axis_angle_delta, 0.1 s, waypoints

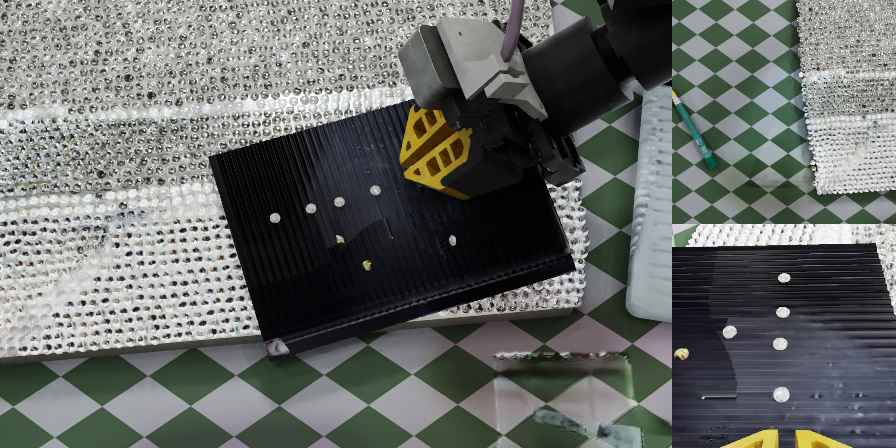R 321 -38 50, -26 81 -53, 95 31 -1, 5. L 267 279 318, 46 2 -89, 2 -100 -1, 94. Camera 8 5 718, 38 1 -93, 0 -100 -1

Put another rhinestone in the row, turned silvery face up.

right position: -0.3 0.6 -0.5; rotation: 0.78 0.61 0.13 1.5; gripper: 0.2
left position: 0.0 0.0 0.0; rotation: 0.13 -0.99 -0.06 0.1
